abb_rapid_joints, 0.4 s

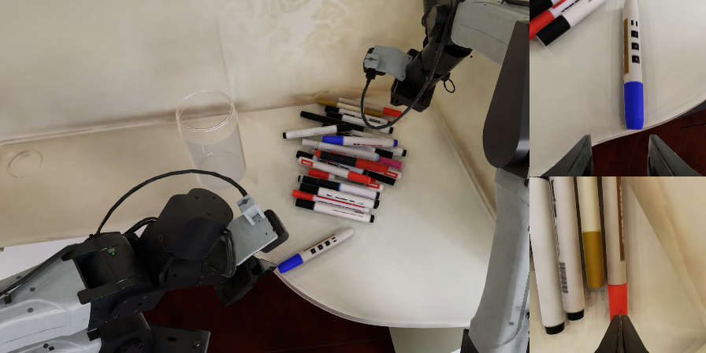R joints 5 132 107 -48 -12 -70, 510 -154 52, 27 23 -94, 94 -27 21, 1. L joints -45 40 11 -17 5 6, 149 59 58, 42 -55 -72, -79 -61 0, 36. Camera -57 -6 600, 54 13 -83, 15 -99 -6
T_ROB_R: MoveAbsJ [4.6,131.6,107.0,-48.2,-11.8,-69.6], vmax, fine, tool0;
T_ROB_R: g_MoveTo 1.1;
T_ROB_L: MoveAbsJ [-45.2,40.0,10.6,-17.3,5.3,5.5], vmax, fine, tool0;
T_ROB_L: g_MoveTo 36.0;

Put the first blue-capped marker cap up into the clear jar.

T_ROB_R: MoveAbsJ [4.8,132.6,106.8,-48.0,-12.0,-70.5], vmax, fine, tool0;
T_ROB_R: g_MoveTo 2.0;
T_ROB_L: MoveAbsJ [-51.4,53.7,8.4,-1.0,1.4,1.3], vmax, fine, tool0;
T_ROB_L: g_MoveTo 35.8;
